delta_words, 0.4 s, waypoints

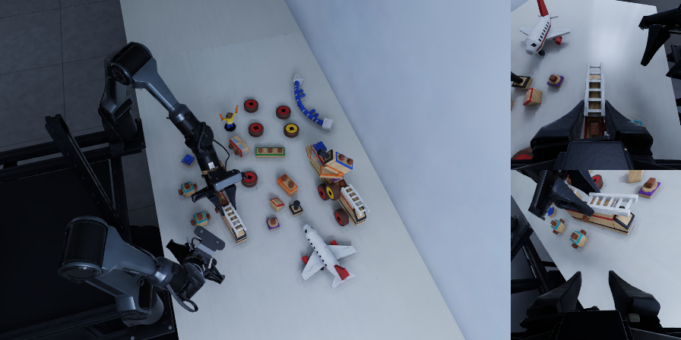R -149 1058 445, -2 78 63, 81 38 -45, 47. L -80 1059 582, 33 72 -60, -87 -1 -49, 31. Camera 1129, 0 83 56, 100 0 0

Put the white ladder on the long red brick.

R right 39 up 9 away 8 tipnear 3 ccw 8 tipright 5 open 1 L left 2 down 3 tipaway 0 open 17
